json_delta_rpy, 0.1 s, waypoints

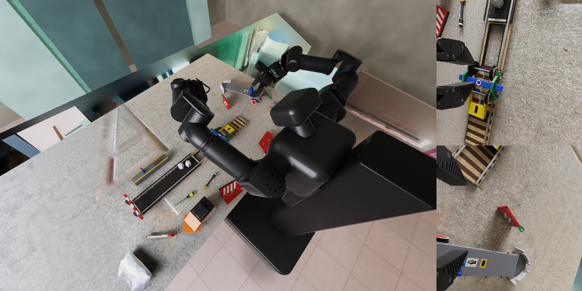R 480 -355 167, 48 28 -83, 54 -84 4, 106. L 487 58 207, -24 -6 -97, 21 -98 1, 32. Camera -38 468 996, 38 -36 -85, -70 -71 -1

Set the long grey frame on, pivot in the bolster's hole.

{"right": {"position": {"x": 16.9, "y": -32.2, "z": -8.0}, "rotation": {"roll": -0.6, "pitch": 2.2, "yaw": -8.7}}, "left": {"position": {"x": -0.6, "y": 0.0, "z": -0.2}, "rotation": {"roll": -0.2, "pitch": 0.1, "yaw": 0.0}, "grip": 0.30}}
